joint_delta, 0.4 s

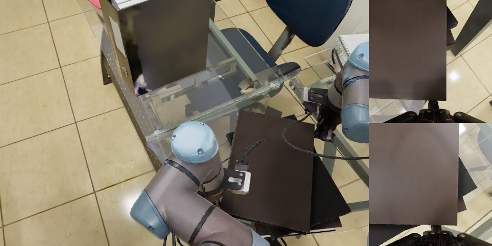R joints 52 -80 116 -127 -89 -272, 471 -506 85, 0 0 -100, 82 -58 0, 0. L joints 33 -67 101 -128 -101 -112, 403 -161 86, -11 -16 -98, -82 58 0, 0. Camera 204 -3 871, 48 -19 -86, -38 -92 -1

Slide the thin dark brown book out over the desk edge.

R534522472506500447500 L488472559436484397501
